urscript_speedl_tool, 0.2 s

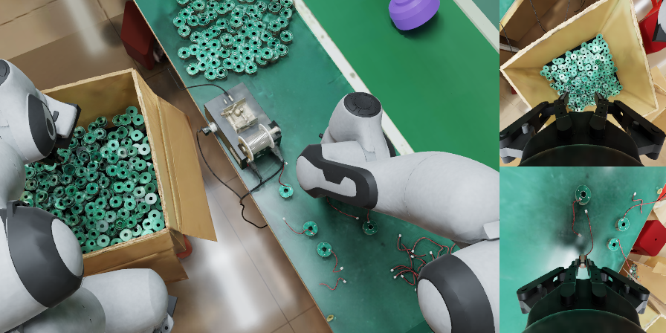R 179 1126 337, -8 98 -17, -58 -19 -79, 18. L -430 1037 401, 0 100 0, -20 0 -98, 55. Camera 1192, 0 95 32, 100 0 0

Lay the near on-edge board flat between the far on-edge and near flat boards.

speedl(in_tool([-0.002, 0.002, 0.004, 0.00, 0.00, 0.00]), a=5) # right
rq_move(254) # right
speedl(in_tool([0.000, 0.000, 0.000, 0.00, 0.00, 0.00]), a=5) # left
rq_move(89) # left
